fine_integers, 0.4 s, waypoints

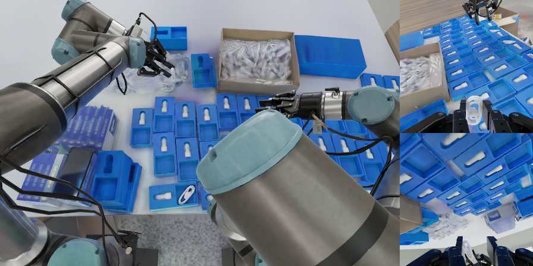R 420 -238 224, 29 82 -49, -86 45 24, 37. L 568 51 221, -14 -76 -63, -93 32 -18, 27. Camera 24 -38 849, 44 -2 -90, -1 -100 1
41969,-23793,22407,-10112,19712,8873,3690,56767,5055,22082,13069,-20178,8302,2668

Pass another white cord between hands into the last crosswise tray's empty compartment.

48571,-13251,22754,-11554,15913,8492,3649,51047,-5656,23078,11551,-15935,8474,48
